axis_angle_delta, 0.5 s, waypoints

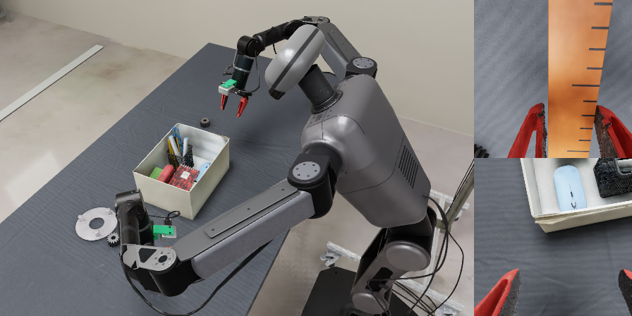R 413 -210 229, 9 49 -87, 98 -19 0, 66. L 409 360 94, -6 -4 -100, -56 83 0, 27. Camera -111 867 1127, 31 -66 -69, -91 -42 0

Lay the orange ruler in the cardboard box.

right gripper: 6.6
left position: 4.0 -17.5 8.2; rotation: -0.11 0.05 0.99 25.1; gripper: 0.0
